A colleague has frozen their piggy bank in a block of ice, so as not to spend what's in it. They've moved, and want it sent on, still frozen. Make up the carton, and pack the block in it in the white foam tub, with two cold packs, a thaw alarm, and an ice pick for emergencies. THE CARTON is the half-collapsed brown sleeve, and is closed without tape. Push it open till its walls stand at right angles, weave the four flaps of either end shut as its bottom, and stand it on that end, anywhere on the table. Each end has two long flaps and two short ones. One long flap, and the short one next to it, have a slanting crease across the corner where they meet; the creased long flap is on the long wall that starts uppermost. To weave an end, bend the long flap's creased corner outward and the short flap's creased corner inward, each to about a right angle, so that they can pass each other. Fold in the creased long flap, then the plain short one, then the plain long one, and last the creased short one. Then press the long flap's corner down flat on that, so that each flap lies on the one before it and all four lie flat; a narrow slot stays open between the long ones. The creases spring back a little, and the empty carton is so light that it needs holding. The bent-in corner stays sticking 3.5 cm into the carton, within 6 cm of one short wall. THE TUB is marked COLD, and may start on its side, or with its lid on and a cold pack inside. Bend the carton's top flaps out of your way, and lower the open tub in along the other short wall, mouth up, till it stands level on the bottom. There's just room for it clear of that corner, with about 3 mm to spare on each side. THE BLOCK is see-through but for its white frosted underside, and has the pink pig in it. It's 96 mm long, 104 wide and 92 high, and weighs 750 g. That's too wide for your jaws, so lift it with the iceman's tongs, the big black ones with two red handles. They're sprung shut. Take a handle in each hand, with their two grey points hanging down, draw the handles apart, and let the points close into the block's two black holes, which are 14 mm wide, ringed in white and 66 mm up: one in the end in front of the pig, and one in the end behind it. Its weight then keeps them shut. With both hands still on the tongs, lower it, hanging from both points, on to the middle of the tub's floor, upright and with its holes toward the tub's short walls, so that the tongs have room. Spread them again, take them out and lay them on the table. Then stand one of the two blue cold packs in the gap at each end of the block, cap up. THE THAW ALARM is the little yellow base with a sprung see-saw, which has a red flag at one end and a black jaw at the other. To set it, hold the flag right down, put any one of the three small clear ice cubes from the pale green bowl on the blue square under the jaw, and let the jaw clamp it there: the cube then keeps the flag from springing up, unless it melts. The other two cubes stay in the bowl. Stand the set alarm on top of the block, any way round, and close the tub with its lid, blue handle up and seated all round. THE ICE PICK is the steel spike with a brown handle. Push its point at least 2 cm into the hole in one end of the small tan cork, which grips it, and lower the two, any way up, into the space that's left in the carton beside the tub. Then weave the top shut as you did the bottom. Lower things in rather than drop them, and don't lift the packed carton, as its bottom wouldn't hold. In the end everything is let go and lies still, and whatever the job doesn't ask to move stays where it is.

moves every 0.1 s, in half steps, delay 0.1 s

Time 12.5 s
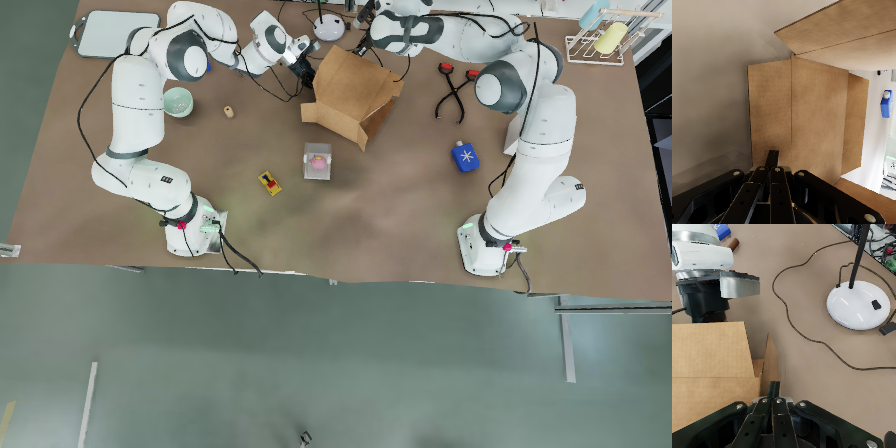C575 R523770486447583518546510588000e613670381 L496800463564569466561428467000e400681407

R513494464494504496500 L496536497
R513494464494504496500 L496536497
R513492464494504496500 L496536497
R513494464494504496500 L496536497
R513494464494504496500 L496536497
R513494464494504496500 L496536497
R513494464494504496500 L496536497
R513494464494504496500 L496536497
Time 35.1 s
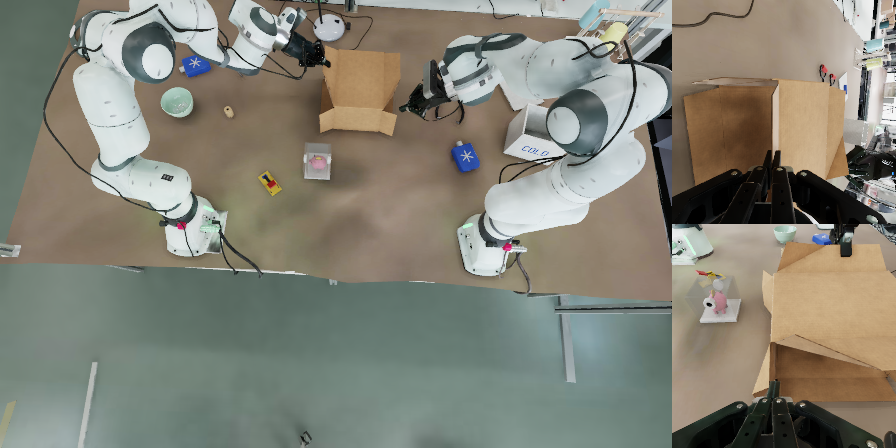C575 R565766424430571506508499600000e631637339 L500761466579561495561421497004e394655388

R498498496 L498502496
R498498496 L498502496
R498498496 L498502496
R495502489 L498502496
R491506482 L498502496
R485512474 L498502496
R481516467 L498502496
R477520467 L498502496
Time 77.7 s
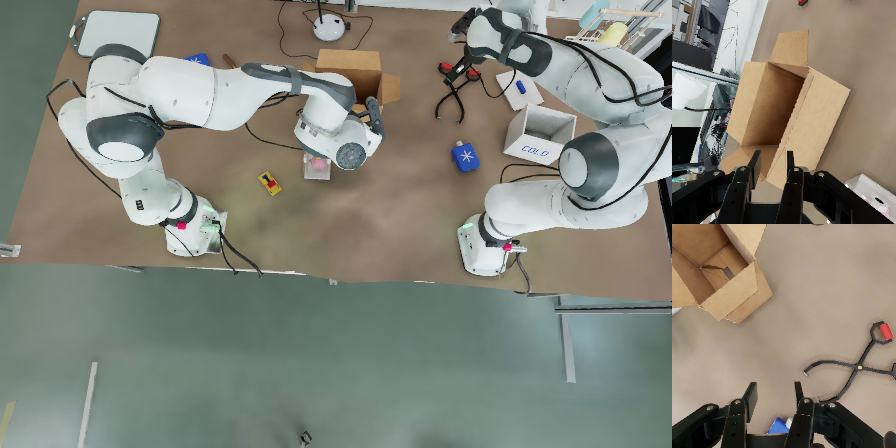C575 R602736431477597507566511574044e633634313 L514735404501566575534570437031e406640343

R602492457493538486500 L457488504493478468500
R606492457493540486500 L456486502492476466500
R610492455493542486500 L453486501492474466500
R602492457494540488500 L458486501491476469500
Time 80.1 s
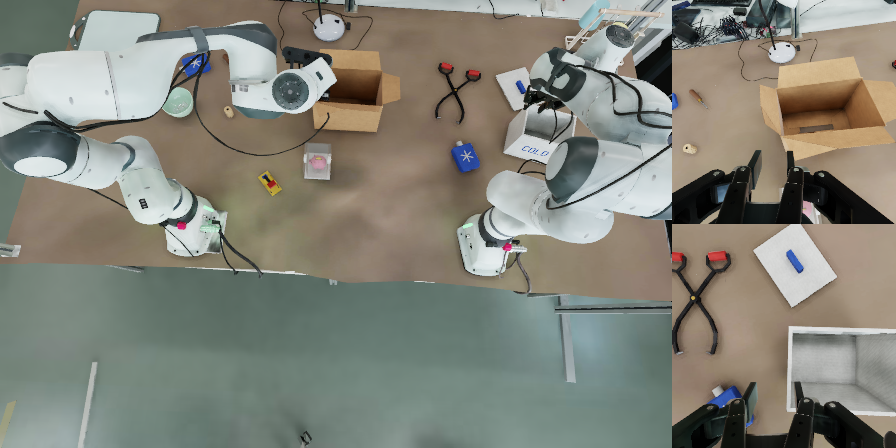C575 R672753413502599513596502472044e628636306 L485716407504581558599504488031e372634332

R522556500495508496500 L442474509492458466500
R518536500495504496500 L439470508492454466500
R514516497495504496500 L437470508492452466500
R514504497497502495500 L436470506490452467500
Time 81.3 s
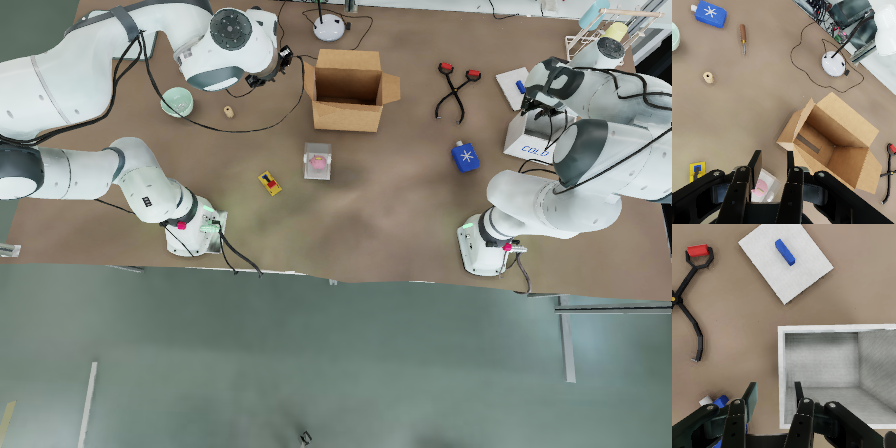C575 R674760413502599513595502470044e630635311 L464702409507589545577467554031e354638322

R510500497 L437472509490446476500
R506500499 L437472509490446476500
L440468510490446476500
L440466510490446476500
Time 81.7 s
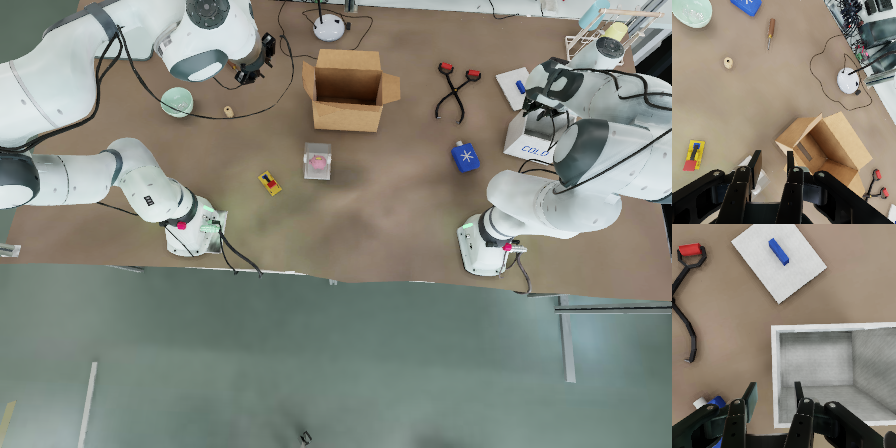C575 R676760413505599512595499469044e631635311 L456698410508591540558463573031e351640318

R496502505 L443464511489446479500
R496502505 L447466511490450480500
R497502504 L458472510494458483500
L465476511495464487500
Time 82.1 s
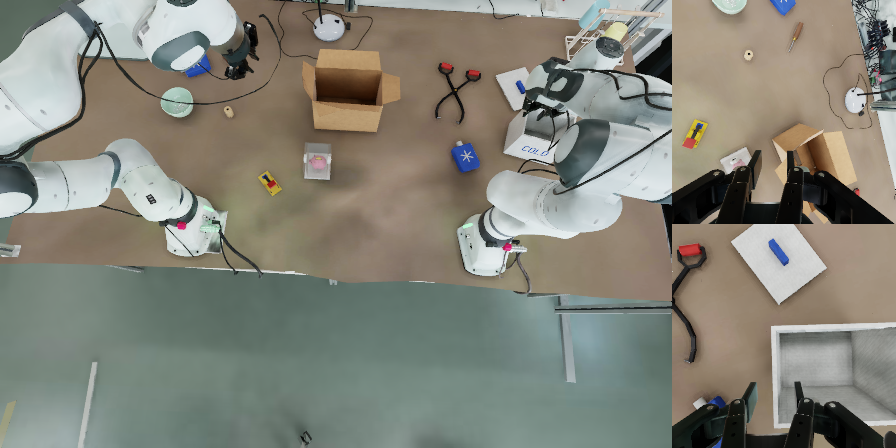C575 R675759413505599512595499469044e631635311 L449693411509593536536463586031e348642314

L469480509495468489500
L471482508495470491500
L471482510495472491500
L474484511498474492500
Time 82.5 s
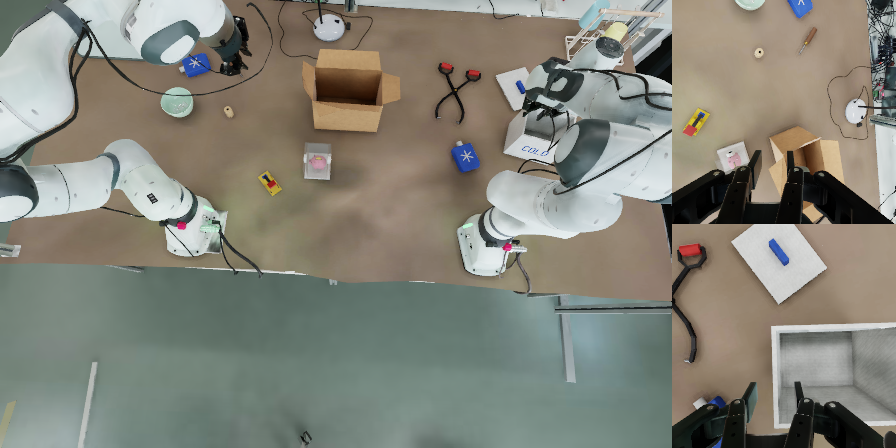C575 R675760413505599512595499469044e631635311 L446691411510594534525465590031e348643312

L473486509498474492500
L475486508496474493500
L477486507497478495500
L481488507498482496500
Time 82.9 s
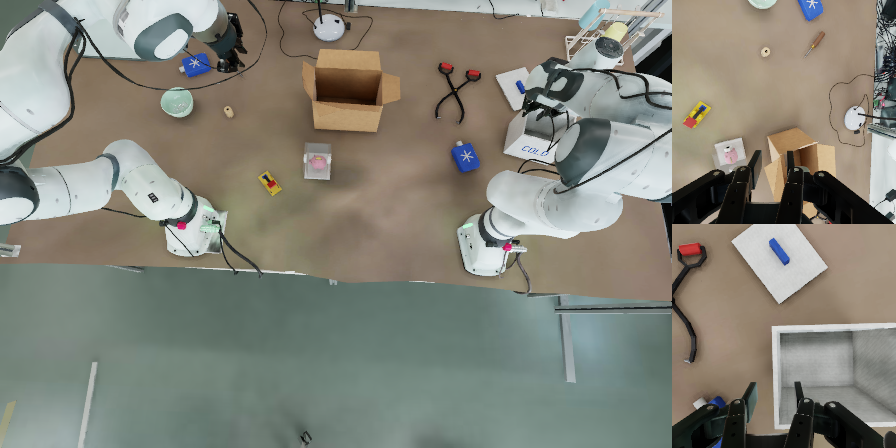C575 R675760413504599512595499469044e631634311 L444690411511594532516466593031e347643311

L486492507501486497500
L488494506502488499500
L488496506502490499500
L488496506502490499500
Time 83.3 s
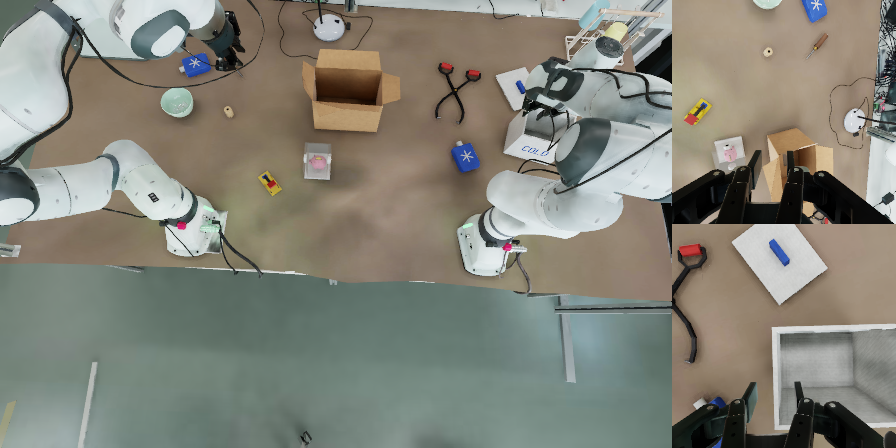C575 R675760413504599512595499469044e631634311 L443689411512594532514467593031e347644310

L488496506502490499500
L488496506502490499500
L488496506502490499500
L489496505502490499500
L489498505503492501500
L495498503501494502500
hold
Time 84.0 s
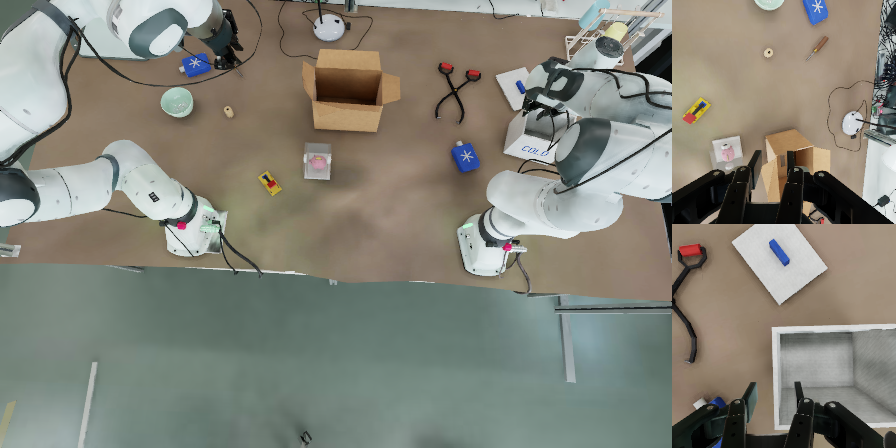C575 R675760413504599512595499469044e631634311 L442689412511594532511466593031e347644310

hold
hold
hold
hold
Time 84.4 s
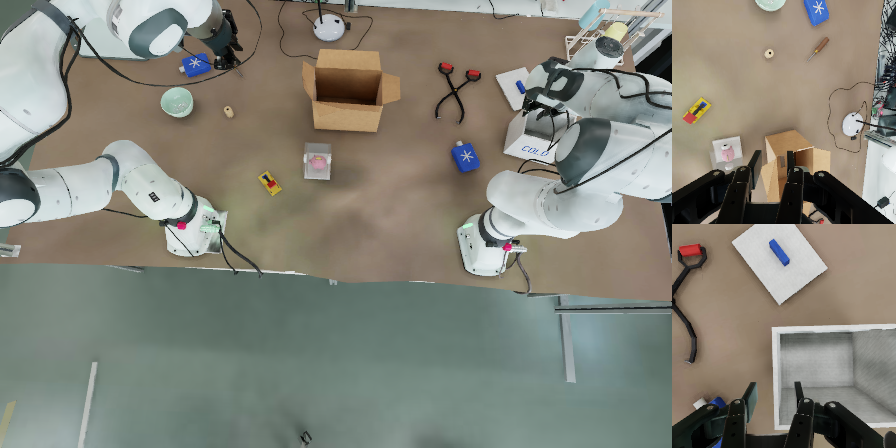C575 R675760413504599512595499469044e631634311 L442689412511594532511466594031e348644310

hold
hold
hold
hold
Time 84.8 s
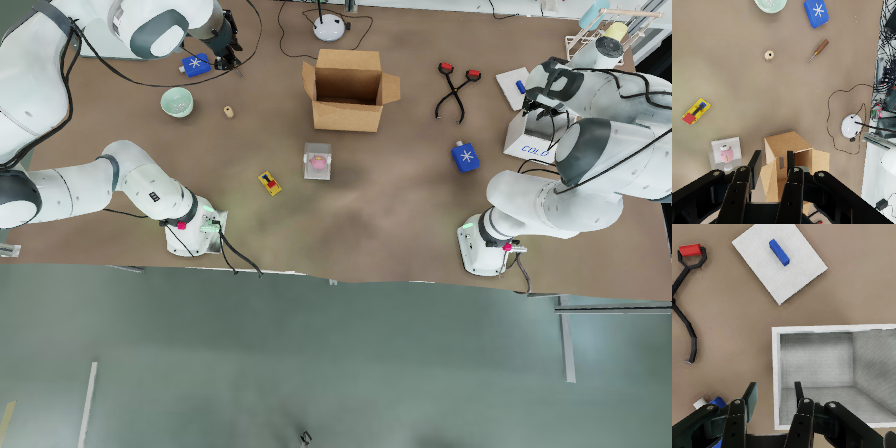C575 R675760413504599512595499469044e631634312 L442689412510594533510466594031e348644309

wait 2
R499516498502500499500
R499532498505500497500
R499552503506500499500
R500568504506500499500
R500566504
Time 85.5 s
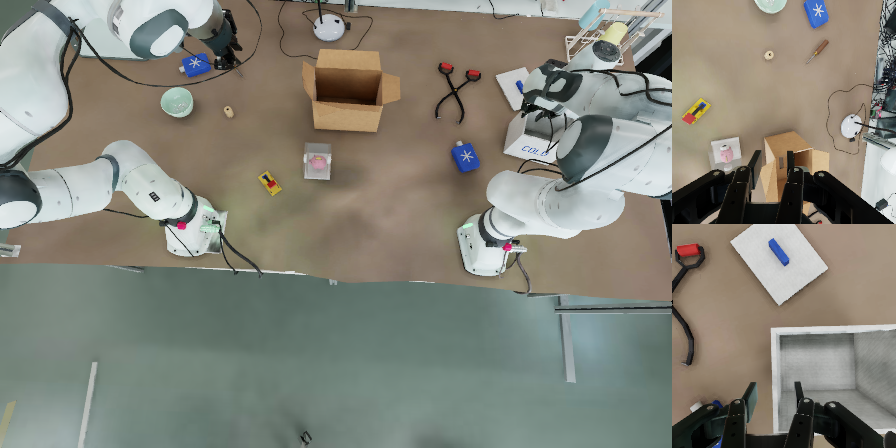C575 R676764414505599513595499469044e633634315 L442688412510594533510466594031e348644309

R501560506
R501548506
R501538506
R500522504
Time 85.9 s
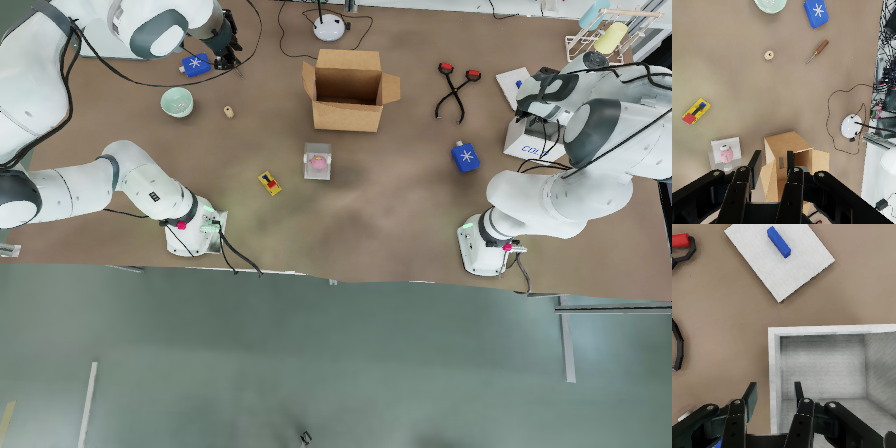C575 R676773414504599513595500469044e637634321 L442688412510594533510466594031e348644309

R501512502
R501502502503500496460
R501498502503500496460
R501498502503500496460
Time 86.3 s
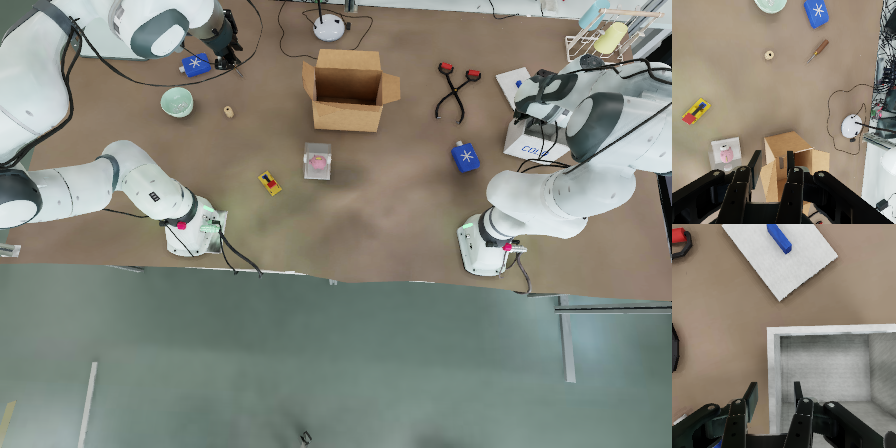C575 R676774414504599513595500470027e638634323 L442689412510594533510466594031e348644309

R501498502504502498473
R501498502504502498488
R501498502504502498493
R501498502504502498493
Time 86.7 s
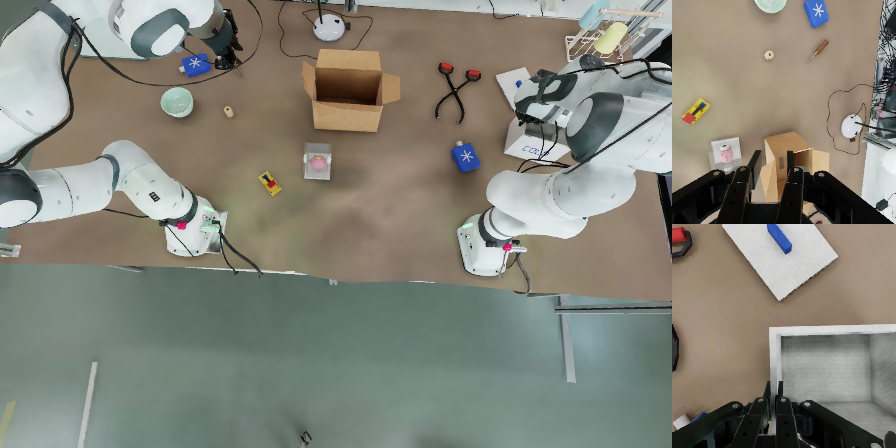C575 R676774414504599513595500470007e638634323 L442689412510594533510466594031e348644309

R501498502504502498493
hold
hold
hold
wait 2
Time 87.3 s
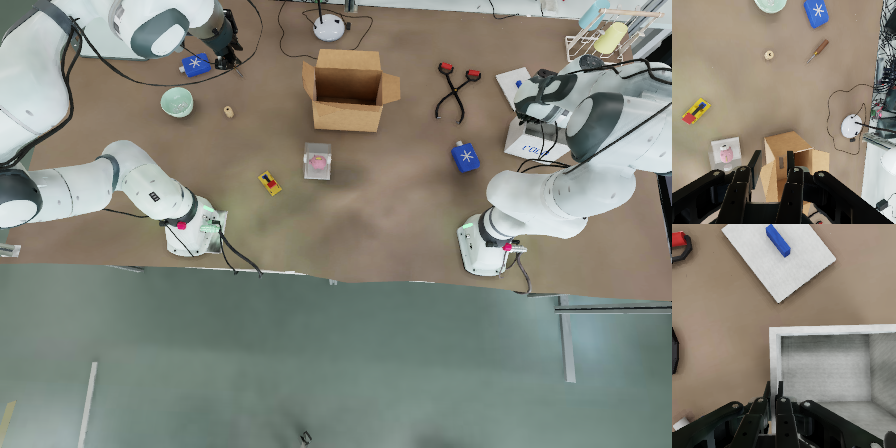C575 R676774415505599514595500469007e638634323 L442689412510594533510466594031e348644309

hold
R496476497
R496454497
R480414513
R462378526500496500493
R440352546
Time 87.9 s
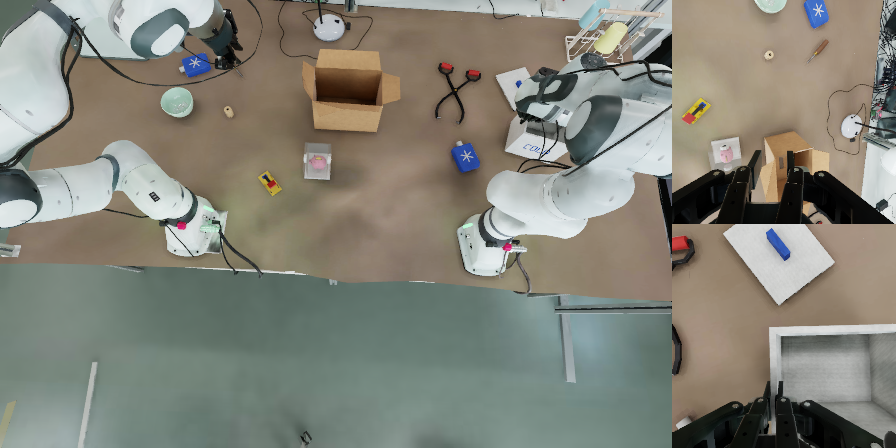C575 R675769417505599514595500469007e636634320 L442689412510594533510466594031e348644309

R426342558500494500493
R416346561
R415354561498494501493
R417362562499494503493
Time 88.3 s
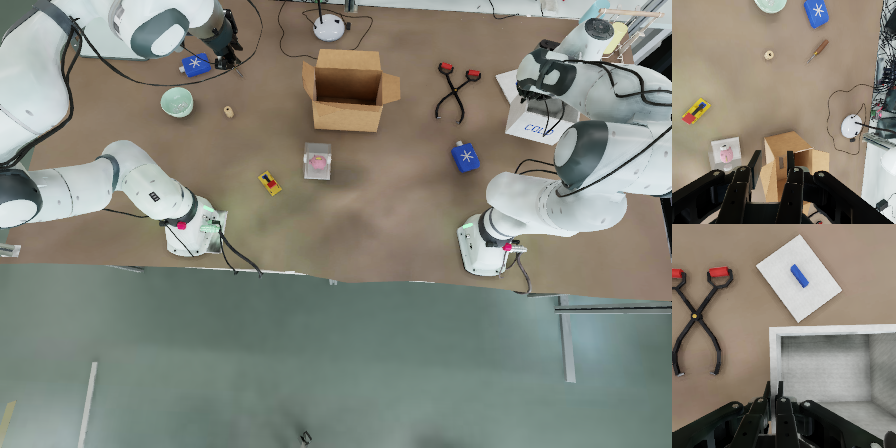C575 R664748426506599515596498472007e631635311 L442689412510594533510466594031e348644309

R420364563497494504493
R420366563497494504493
R418364564497494504493
R409370564497494504493
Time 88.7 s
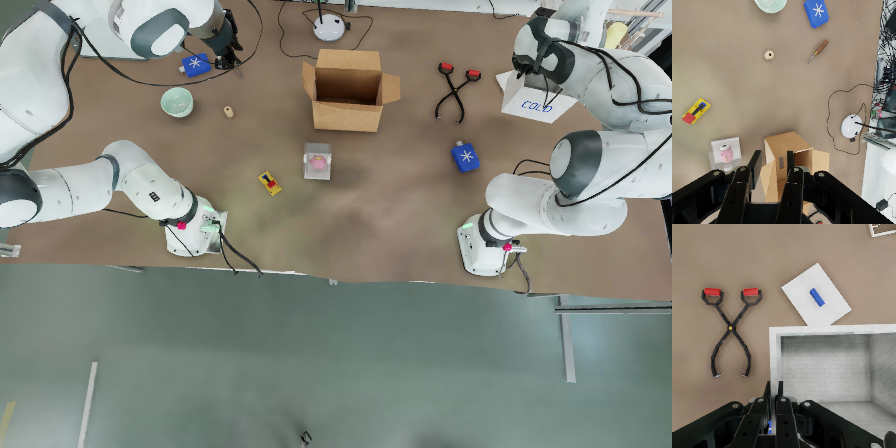C575 R653730436506598517597498474007e629635310 L442689412510594533510466594031e348644309

R400380564496492505493
R399408558494492505493
R403434552493494504493
R407452547493494504493
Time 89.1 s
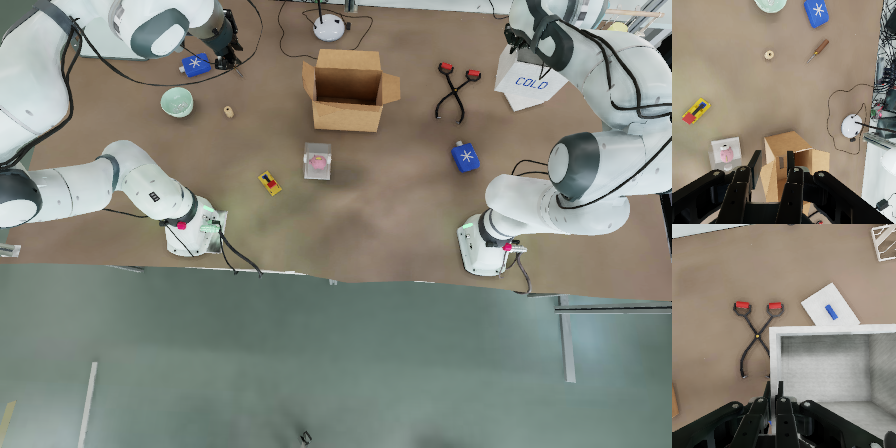C575 R638714443506598518597499477007e629635311 L442689412510594533510466594031e348644310

R433470536493496504493
R432476530492494502493
R428480526492494502493
R416480525492494502493
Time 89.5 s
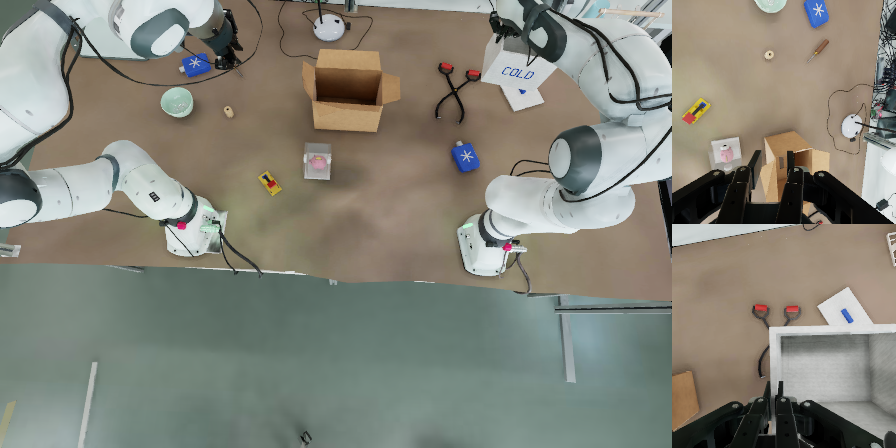C575 R627711447504598518598500478007e629634315 L442689412510594533510466594031e348644310

R429482520494496501493
R427484519493496499493
R424488518493494499493
R413488519493494499493
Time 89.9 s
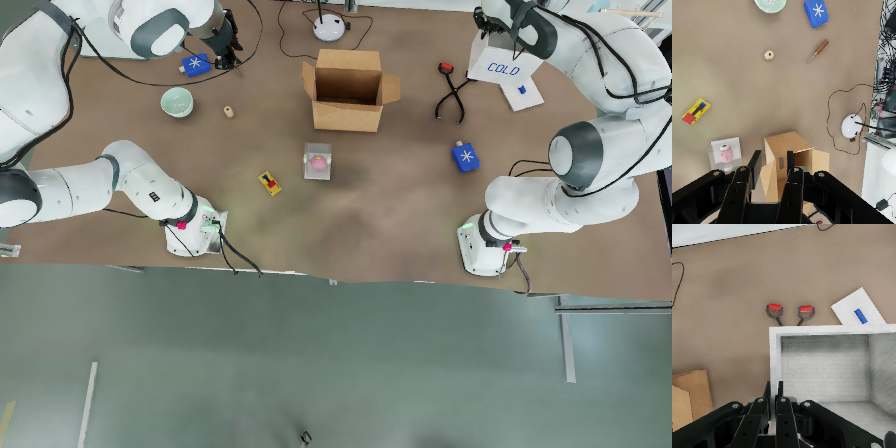C575 R616711450504598518598500479007e629634319 L442689412510594533510466594031e348644310

R429490518494494501493
R427488519494496501493
R425488520493496499493
R414488521493496499493
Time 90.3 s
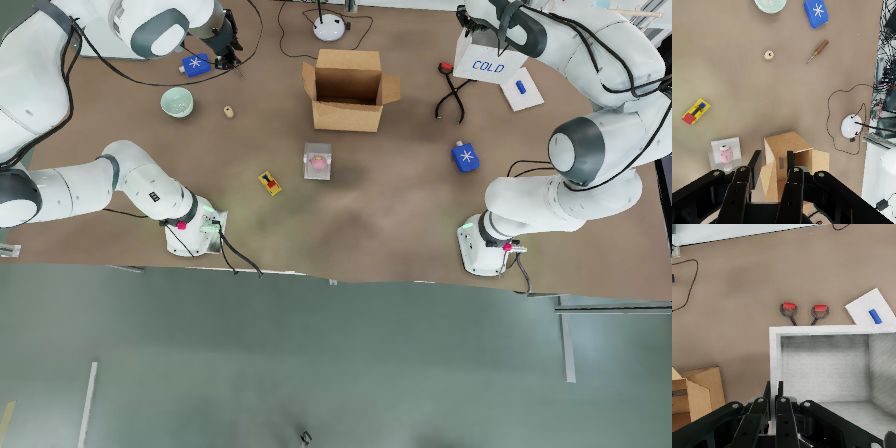C575 R604711452504598518598500481007e629635323 L442689412510594533510466594031e348644310

R429488518493494499493
R424490518494494501493
R423490521494494501493
R413488522493496499493
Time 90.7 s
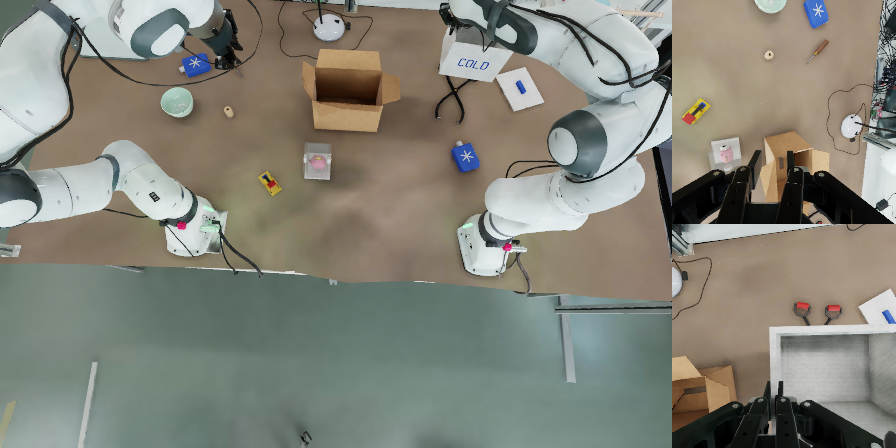C575 R592711454503598518598500483007e630635328 L442689412510594533510466594031e348644310

R429488518493496499493
R424490518493496499493
R422490519494496501493
R413490519494496501493
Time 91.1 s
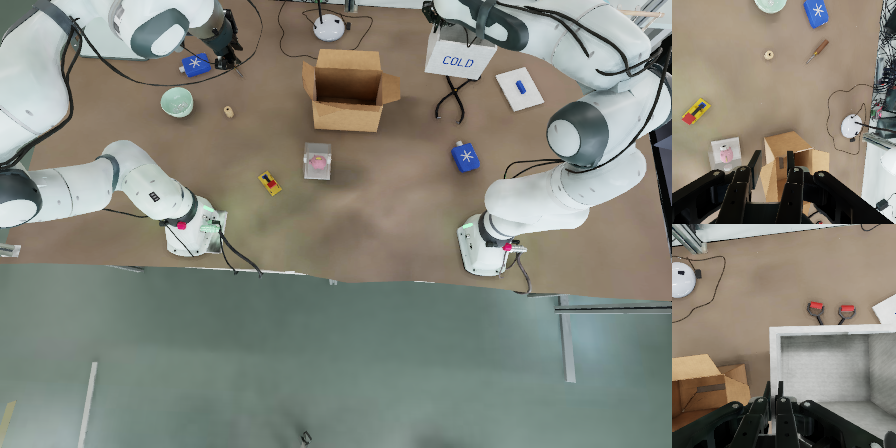C575 R580711455503598518599500484007e630636335 L442689412510594533510466594031e348644310

R429490516493496499493
R425490511493496499493
R421488509493494499493
R412488507493494499493
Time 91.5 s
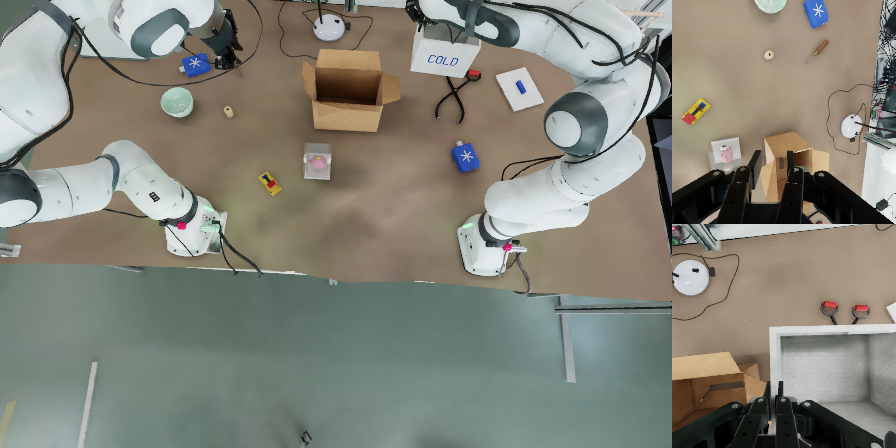C575 R569711456503598518599500485007e629638341 L442689412510594533510466594031e348644310

R428488505493496499493
R428490499493496499493
R426490495493496499493
R417490491495496498493
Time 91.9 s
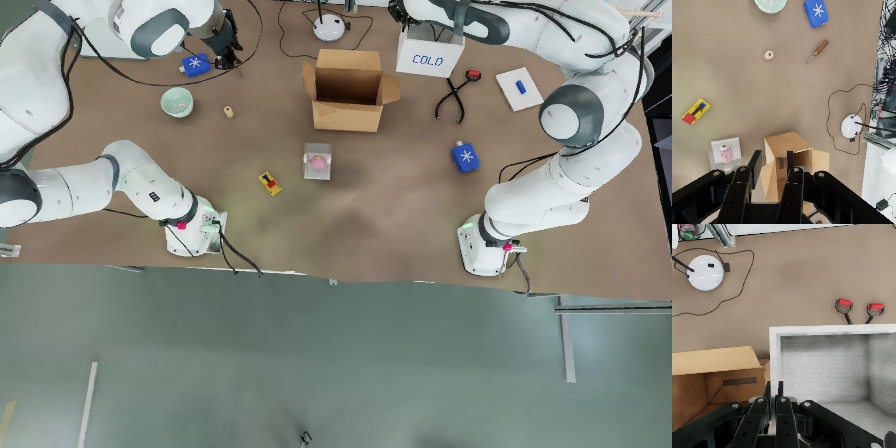C575 R557711455502598517599500487007e627640347 L442689412510594533510466594031e348644310

R433488492495496498493
R430490486495496498493
R429490484495496498493
R422490479495496498493
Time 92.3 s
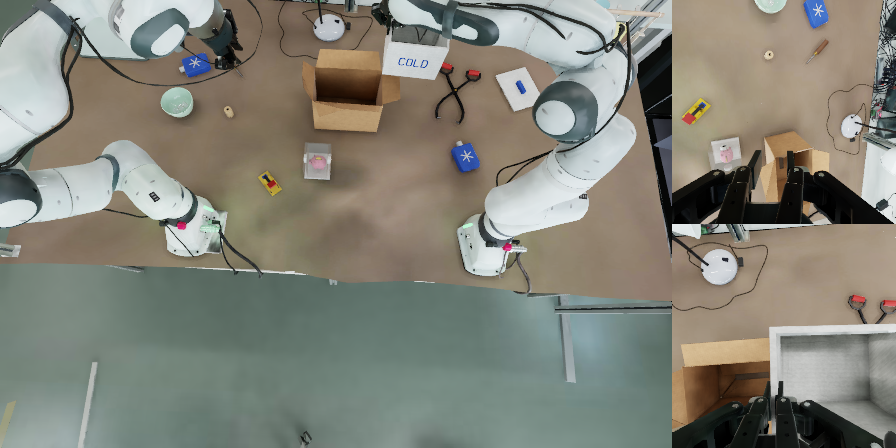C575 R545711452502598518599500489007e624642351 L442689412510594533510466594031e348644310

R437490483495498498493
R434490480495498498493
R431490479495496498493
R423490476495496498493
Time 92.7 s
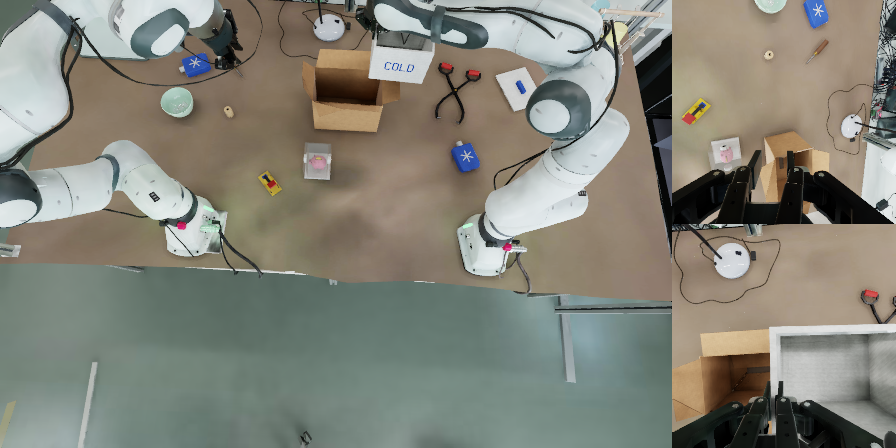C575 R534711448501598518599501490007e621644354 L442689412510594533510466594031e348644310

R437490483495496498493
R434498484494498496493
R431506488494498496493
R421512486494498496493
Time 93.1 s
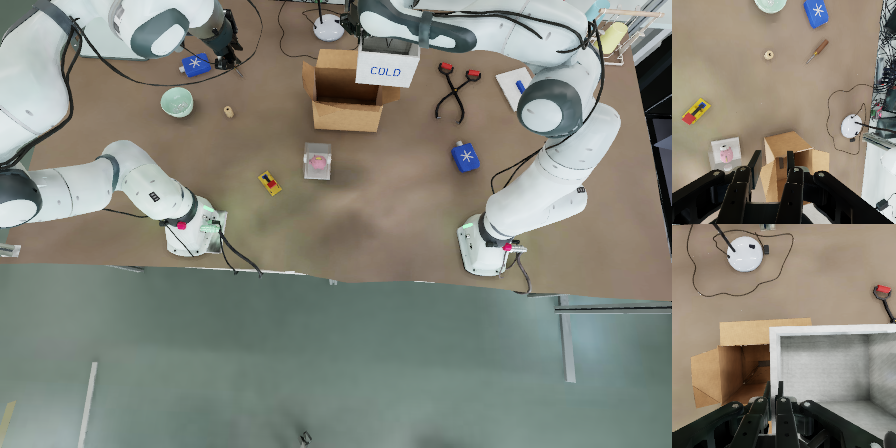C575 R523711444501598518600500491007e616647357 L442689412510594533510466594031e348644310

R437512492495498498493
R442522500495498498493
R453526508495500498493
R457528513495500496493
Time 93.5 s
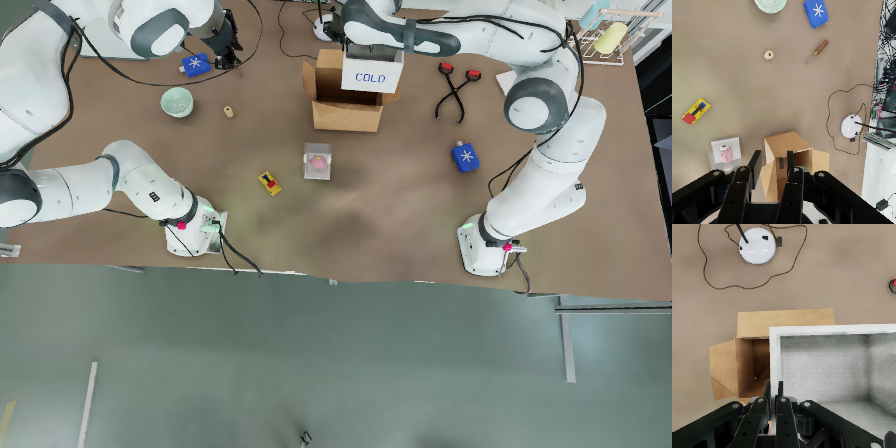C575 R512715441500598517600501492007e610652361 L442689412510594533510466594031e348644310

R462526513495500496493
R468522512495500496493
R479512511
R488508511
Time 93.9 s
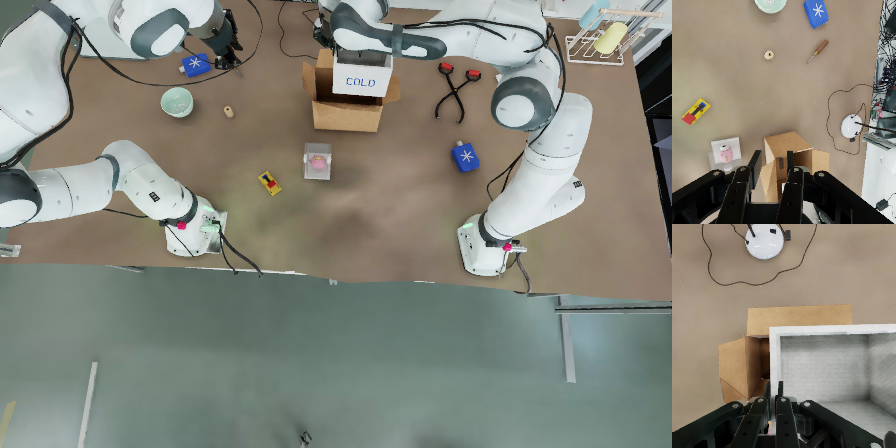C575 R505720441500599517600501493007e606656364 L442689412510594533510466594031e348644310

R493504513
R495502512
R494504510
R494506510
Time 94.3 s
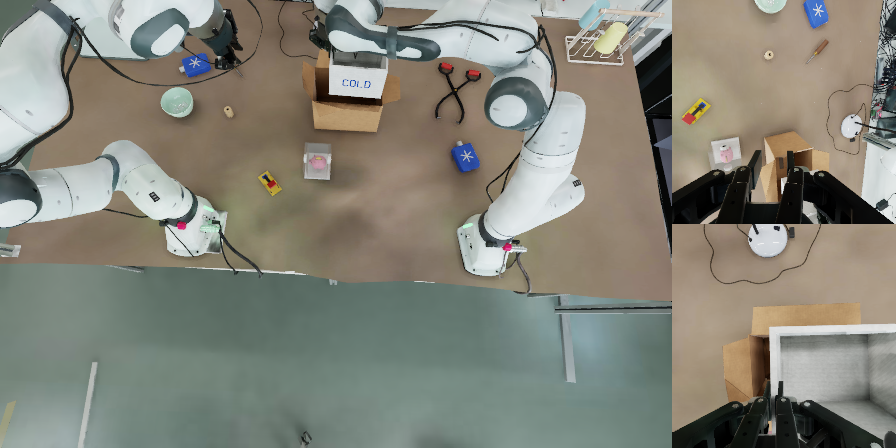C575 R503722442500599516600501493007e604658365 L442689412510594533510466594031e348644310

R494506510
R498504510
R503500510
R506496508
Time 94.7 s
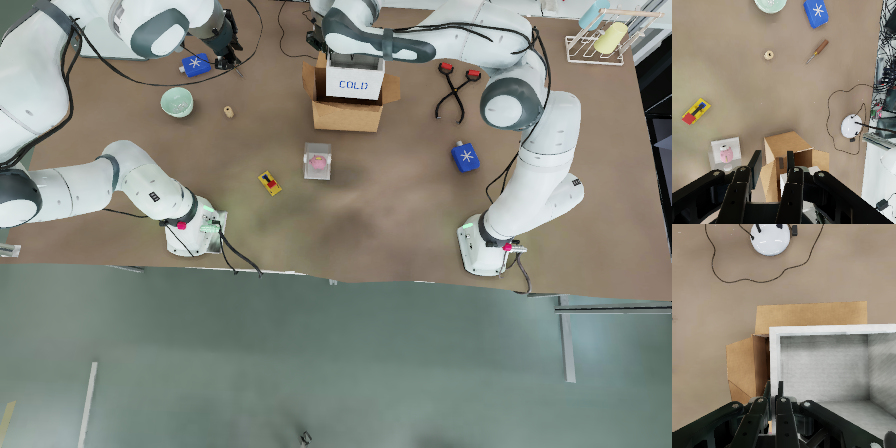C575 R501723442500599516600501493007e603660366 L442689412510594533510466594031e348644310

R509494509
R511492508
R511492508
R511492508
R511494508
R510494506
R510494506
R510494506
R511494508
R511494508
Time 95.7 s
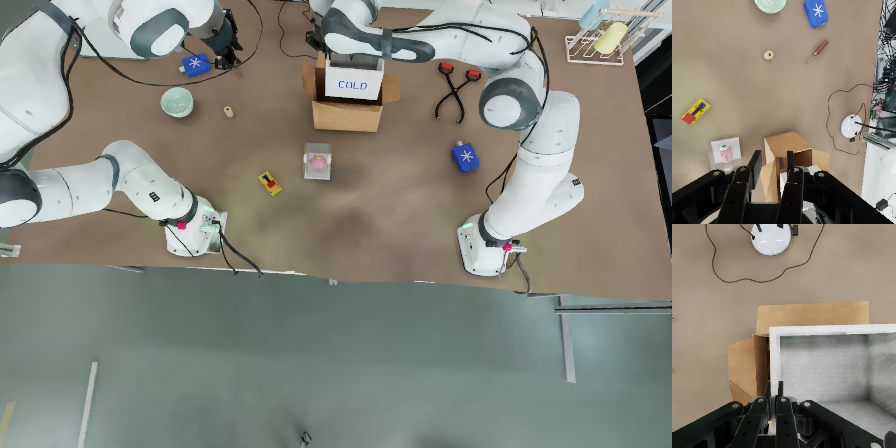C575 R501723442500599516600501492007e602660366 L442688412510594533510466594031e348644309

R506494508
R505496506
R505496506
R505496506
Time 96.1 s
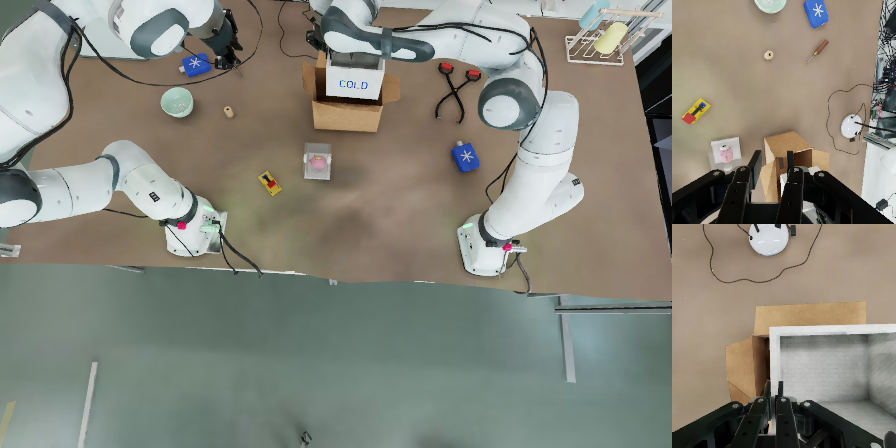C575 R501723442501599516600501492007e602660366 L442689412510594533510466594031e348644309

R505496506
R505496506
R505496506
R505496506
R505496504
R505498504
R504498503
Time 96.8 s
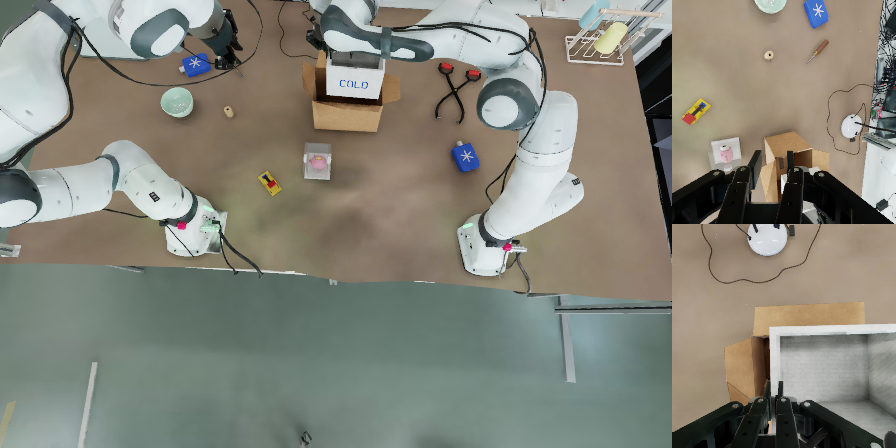C575 R502723442501599516600500492007e601661366 L442689412510594533510466594031e348644309

R504498503
R504498503
R504502500498498496493
R506508495496498493493
R505512493494498492493
R503514492494498492493
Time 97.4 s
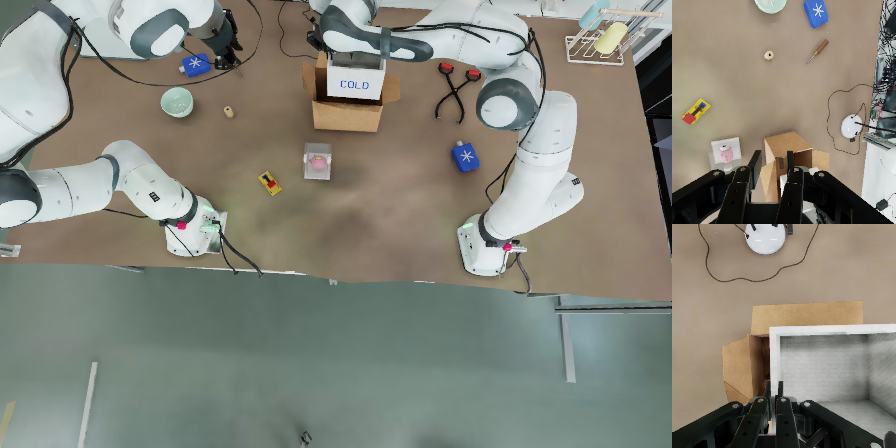C575 R503724441504599514600497492007e601661366 L442689412510594533510466594031e348644309

R501510497495498496493
R500504500
R502512504
R504520503
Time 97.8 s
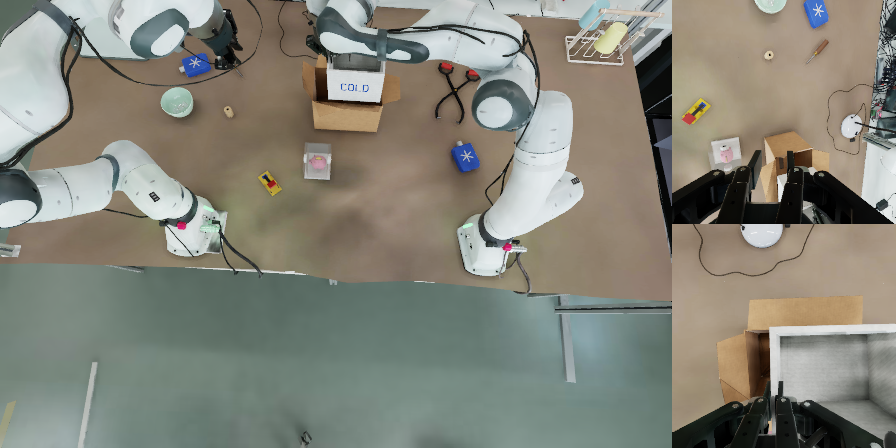C575 R502726440505599513600496492007e599663367 L442689412510594533510466594031e348644309

R504532503
R504542503
R501548502
R503552501
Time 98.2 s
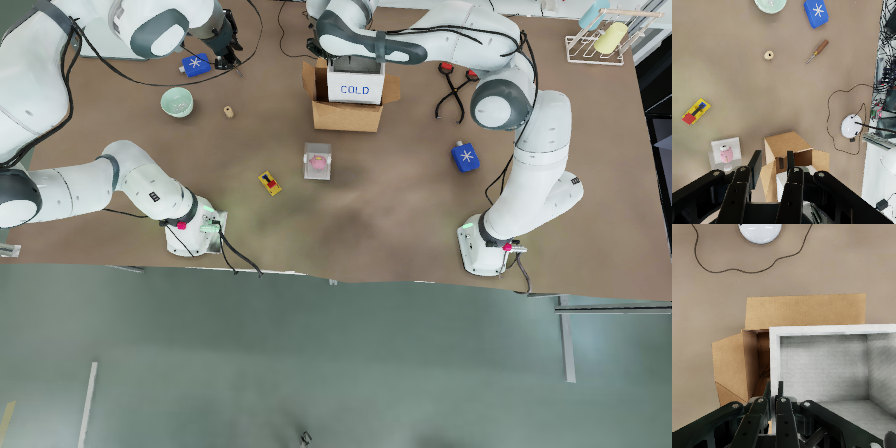C575 R502731441506599512600495492007e599664368 L442689412510594533510466594031e348644309

R507566501
R513578500
R520590499
R526598498
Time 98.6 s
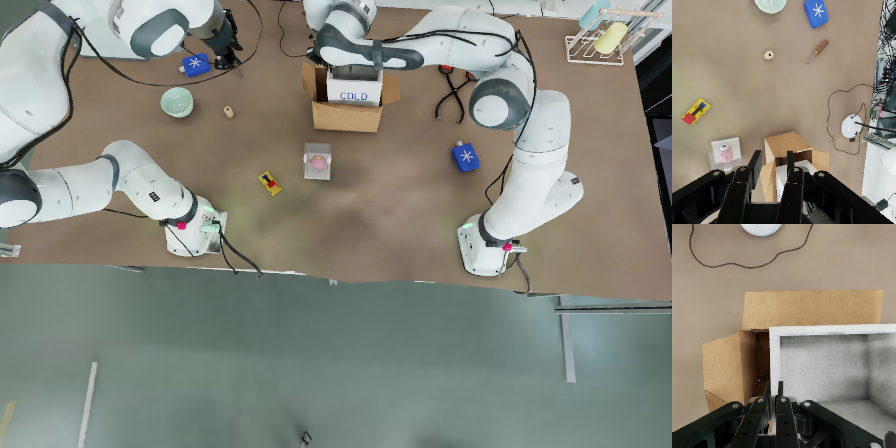C575 R502741441506599512600495493007e600665369 L442689412510594533510466594031e348644309

R524572499
R521568498
R519566497
R515572495
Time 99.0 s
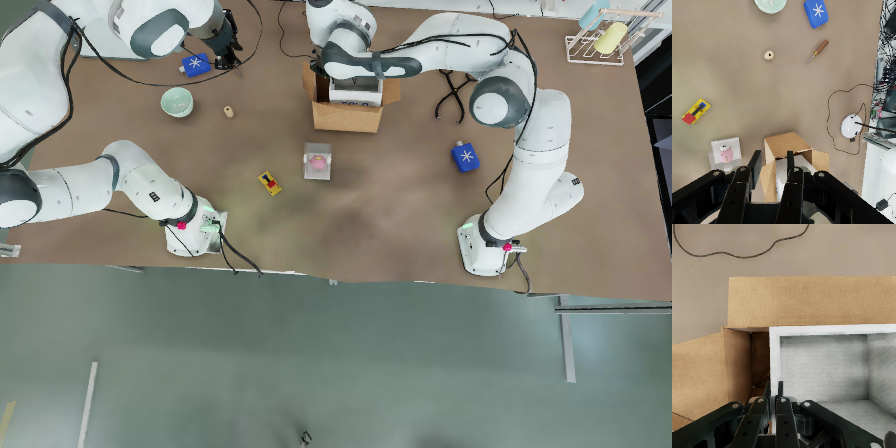C575 R504752441506599512600495493007e600665370 L442689412510594533510466594031e348644309

R512578494
R512560496
R510554497
R511546499
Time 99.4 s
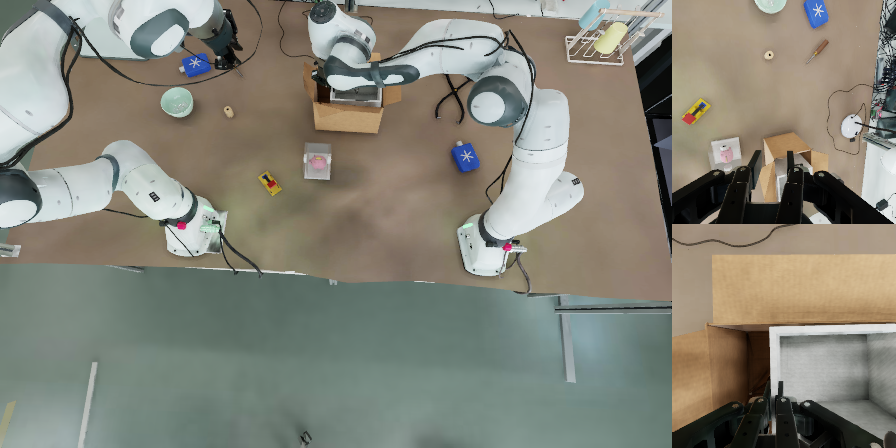C575 R504762440506599512600494493007e600667371 L442689412510594533510466594031e348644309

R509534500
R508532498
R506530499
R506530499
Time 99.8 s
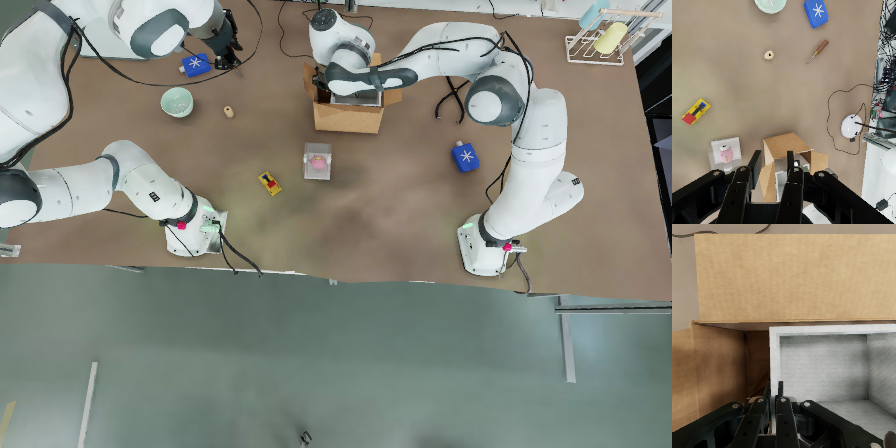C575 R504767440506599512600494493007e600668372 L442689412510594533510466594031e348644309

R506526499
R506524499
R506522499
R504520500
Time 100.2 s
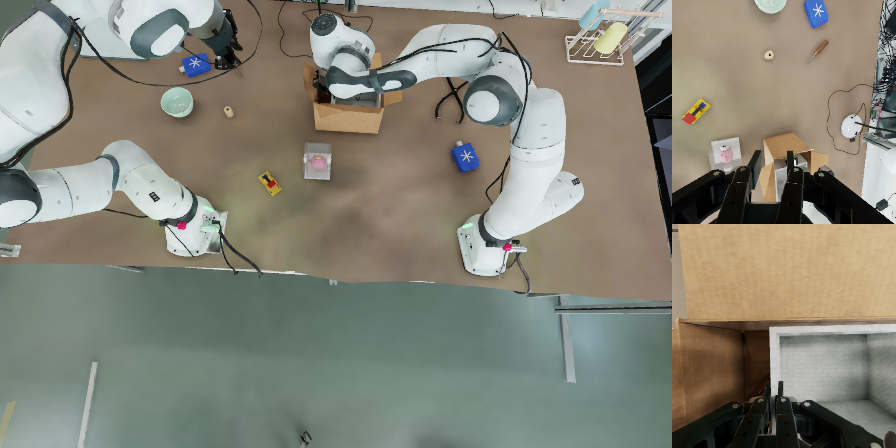C575 R505771440506599512600495493007e600669373 L442689412510594533510466594031e348644309

R504520500
R504518500
R504514500
R506510499
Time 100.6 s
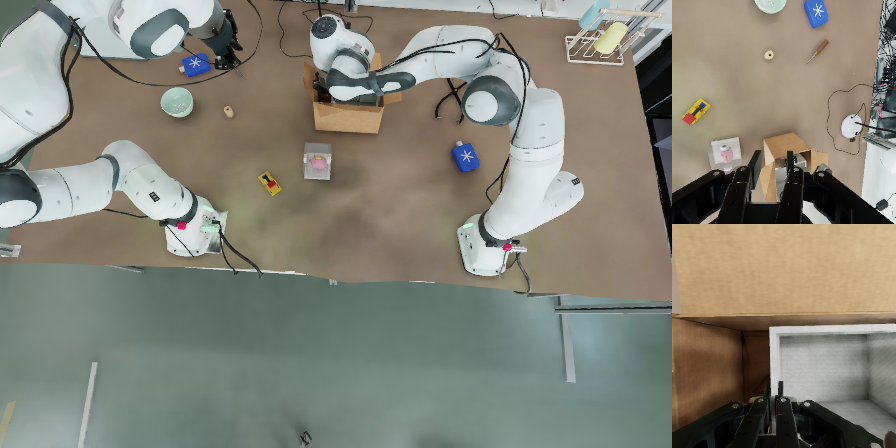C575 R504772440506599512600494493007e599670373 L442689412510594533510466594031e348644309

R506510499
R506510499
R506510499
R506510499
R506510499
